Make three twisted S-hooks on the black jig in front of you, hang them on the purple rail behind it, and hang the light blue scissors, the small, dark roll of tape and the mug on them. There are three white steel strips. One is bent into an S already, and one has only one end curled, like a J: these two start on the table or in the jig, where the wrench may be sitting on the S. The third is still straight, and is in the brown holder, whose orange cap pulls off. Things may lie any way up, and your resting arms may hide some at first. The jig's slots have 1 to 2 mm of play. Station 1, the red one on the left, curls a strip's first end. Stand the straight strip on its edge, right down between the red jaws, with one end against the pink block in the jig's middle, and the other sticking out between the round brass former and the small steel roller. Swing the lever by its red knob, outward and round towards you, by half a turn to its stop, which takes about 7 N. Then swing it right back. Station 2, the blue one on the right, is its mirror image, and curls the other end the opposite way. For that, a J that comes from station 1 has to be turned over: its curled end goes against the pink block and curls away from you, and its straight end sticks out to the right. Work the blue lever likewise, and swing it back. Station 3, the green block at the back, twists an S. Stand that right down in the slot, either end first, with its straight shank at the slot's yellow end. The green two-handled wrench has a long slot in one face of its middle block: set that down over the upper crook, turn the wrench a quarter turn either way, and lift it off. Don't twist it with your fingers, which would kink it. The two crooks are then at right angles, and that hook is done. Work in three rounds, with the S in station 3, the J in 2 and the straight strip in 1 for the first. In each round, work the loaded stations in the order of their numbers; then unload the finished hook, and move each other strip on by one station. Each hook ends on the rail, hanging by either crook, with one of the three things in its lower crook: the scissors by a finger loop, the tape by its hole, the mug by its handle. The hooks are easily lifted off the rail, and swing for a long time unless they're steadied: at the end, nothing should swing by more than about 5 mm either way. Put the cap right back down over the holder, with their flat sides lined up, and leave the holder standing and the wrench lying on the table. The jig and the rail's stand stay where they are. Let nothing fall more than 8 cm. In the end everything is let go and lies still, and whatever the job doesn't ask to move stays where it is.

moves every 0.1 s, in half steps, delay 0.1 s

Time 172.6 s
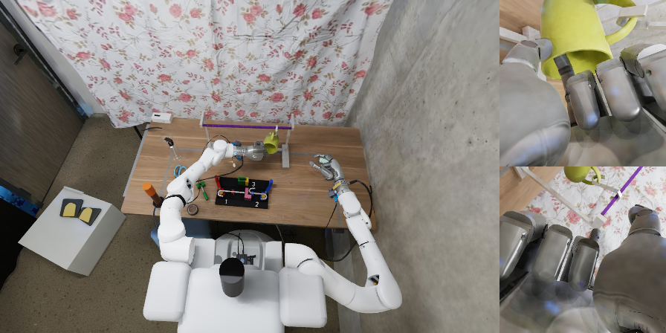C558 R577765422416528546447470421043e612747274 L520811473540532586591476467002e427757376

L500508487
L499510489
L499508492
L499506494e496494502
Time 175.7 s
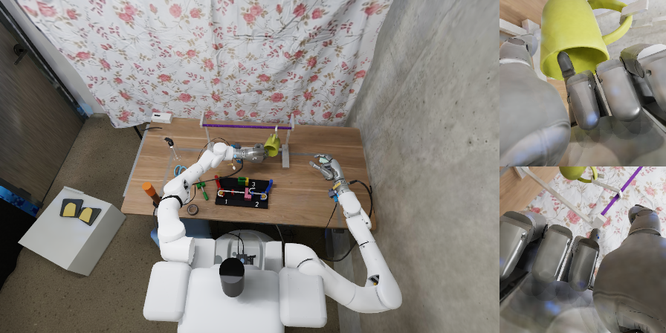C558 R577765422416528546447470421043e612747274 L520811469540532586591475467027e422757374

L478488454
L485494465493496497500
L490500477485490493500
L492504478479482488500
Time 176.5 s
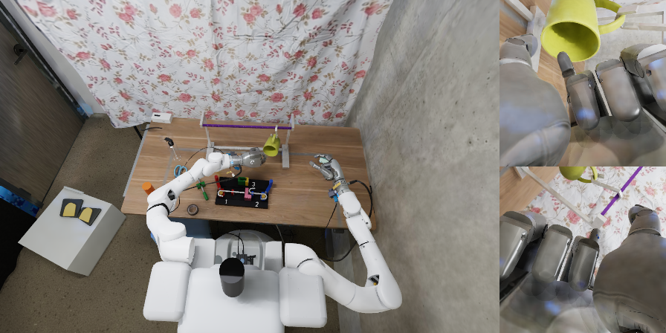C558 R577765422416528546447470421043e612747274 L515809458529547583591459491027e406762365

L490518456471478485500
L489520453471476485500
L491520451471476485500
L490522448471476485500
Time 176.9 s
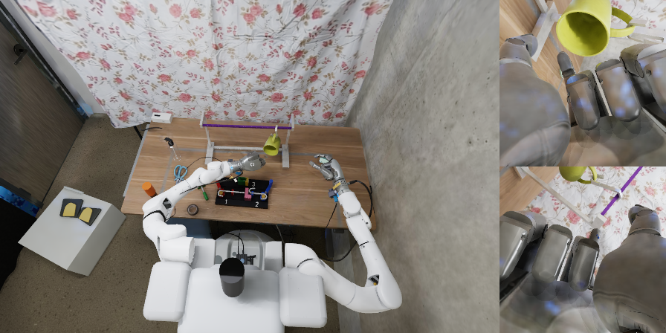C558 R577765422416528546447470421043e612747274 L513811450521560577585450515027e401767357

L489522450471476485500
L489526447470476483500
L491526447471476482500
L491528447471476485496e485520455
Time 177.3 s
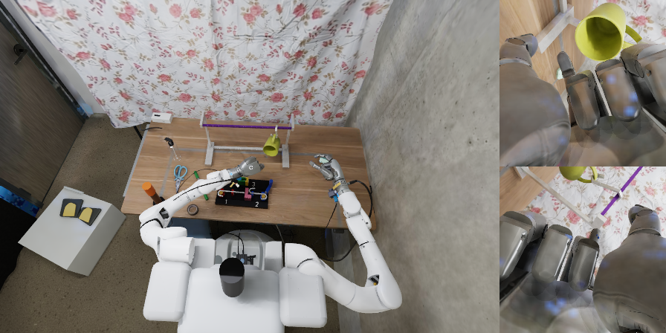C558 R577765422416528546447470421043e612747274 L511814441517573567574446540027e397772348

L491528447471476485500e487518456
L491528447471478485500
L493530445470478483500
L493530451470476483500
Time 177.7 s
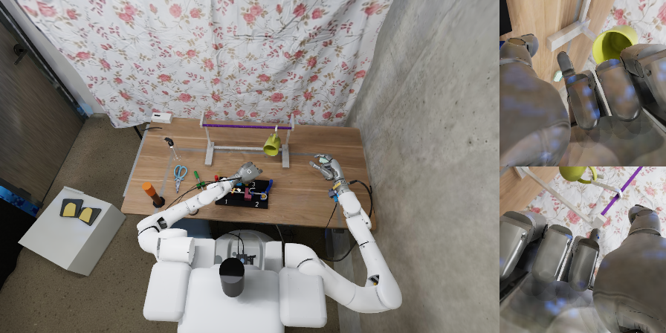C558 R577765422416528546447470421043e612747274 L509818432516583553559449562026e395776340

L495528452471476485500
L498528452471476485500
L498526455470476483500
L498526458470476483500
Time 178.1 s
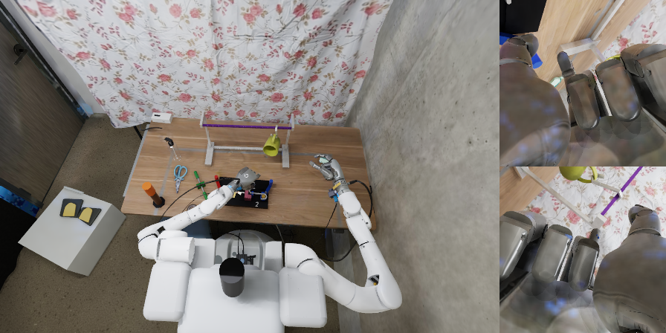C558 R577765422416528546447470421043e612747274 L508823424517591539541458581026e396781331

L499524463473476483500
L502516476483486489500
L502516478482486491500
L498516483480484489500
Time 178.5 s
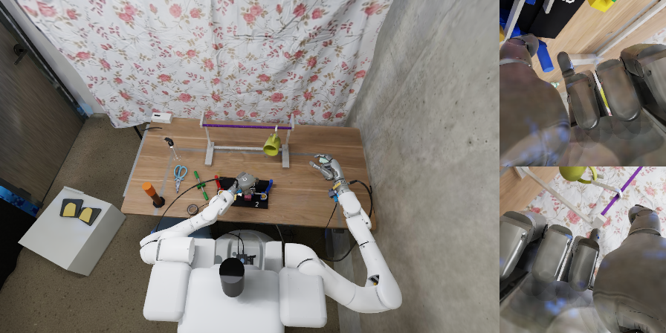C558 R577765422416528546447470421043e612747274 L508827418521594526526469591026e399785325

L501514483482486488500
L501514486482486491500
L502512488482484491500
L504512488483484489500
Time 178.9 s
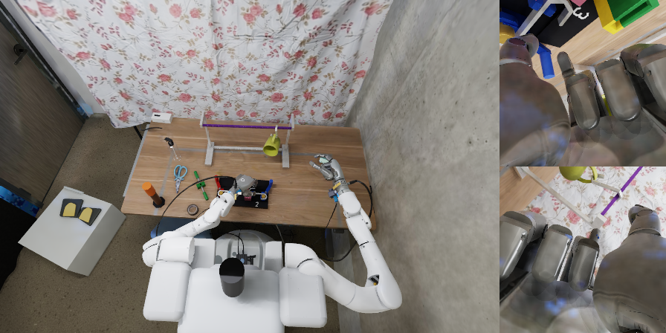C558 R577765422416528546447470421043e612747274 L508830416526595517514479597026e402787321

L502510491488490493500
L501510493488490493500
L499510494485488493500
L501506496489492494500
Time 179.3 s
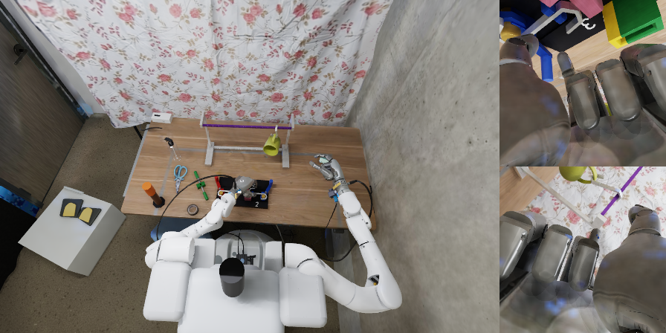C558 R577765422416528546447470421043e612747274 L508832414530595510504488599026e405789319

hold
hold
hold
hold
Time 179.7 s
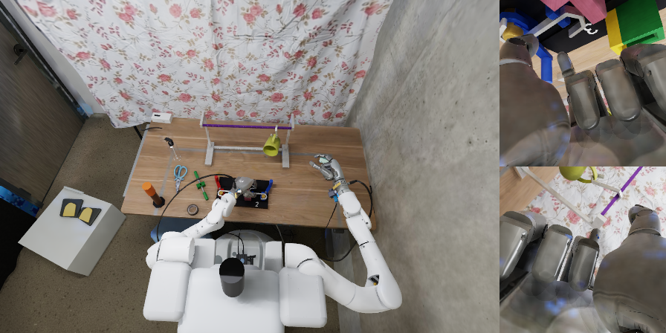C558 R577765422416528546447470421043e612747274 L508832414532595508502491600026e406790318

hold
hold
hold
hold
hold
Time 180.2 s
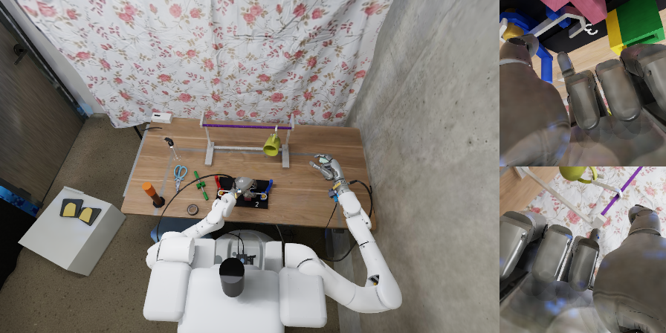C558 R577765422416528546447470421043e612747274 L508832414532594508502491600026e406790318

hold
hold
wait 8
L508516499
L513528500
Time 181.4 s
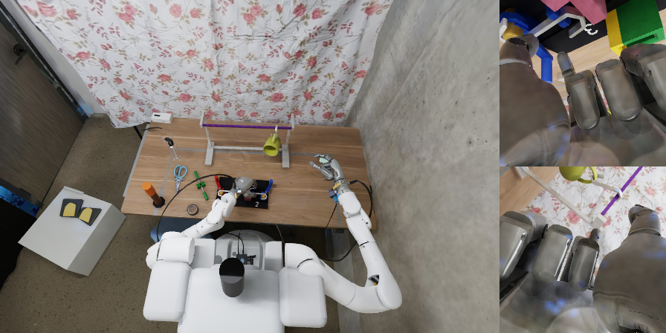C558 R577765422416528546447470421043e612747274 L508832414532594508502491600026e406790318

L514534496499500502500
L510524498
L508518499
L506516502
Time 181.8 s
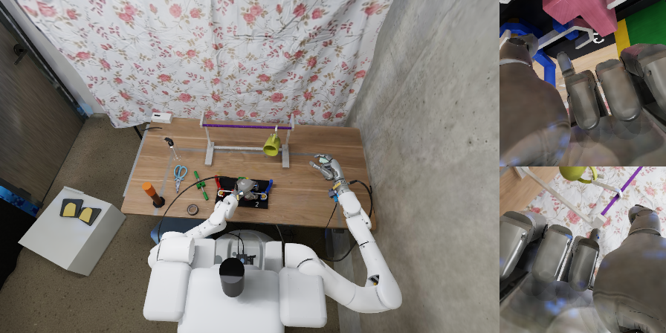C558 R577765422416528546447470421043e612747274 L510837414532594508501491600026e409791318

L506514502
L506514502
L507514501
L507516501
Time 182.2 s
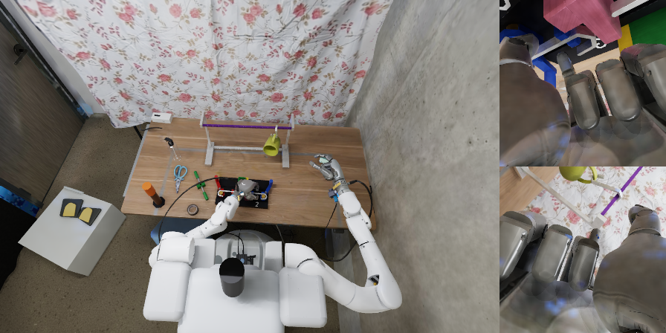C558 R577765422416528546447470421043e612747274 L511840414532594508501491600026e410792318

L504510501
L503504500499500502475
L502500501502500501475
hold
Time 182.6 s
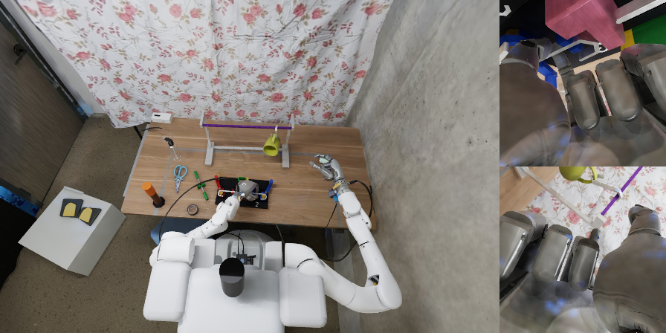C558 R577765422416528546447470421043e612747274 L512842414531595508501491600002e411792318

hold
hold
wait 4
L503474500
L503448500
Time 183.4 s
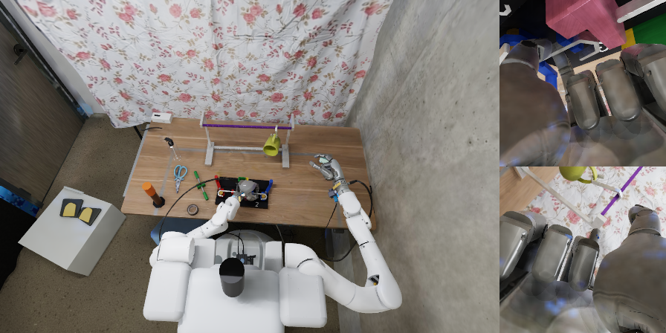C558 R577765422416528546447470421043e612747274 L512841414531595508501491600002e411792318

L504444501508508506500
L501456506516516513500
L497470507520520516500
L492476509523522519500
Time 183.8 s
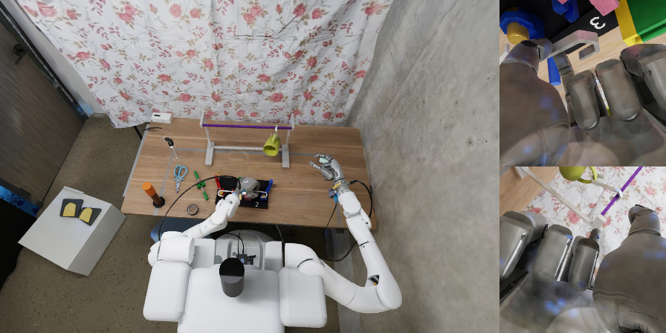C558 R577765422416528546447470421043e612747274 L512833414526596513509485598002e408790321

L491478511525524520500
L490476512526524521500
L489474517526522521500
L489474517525522520500
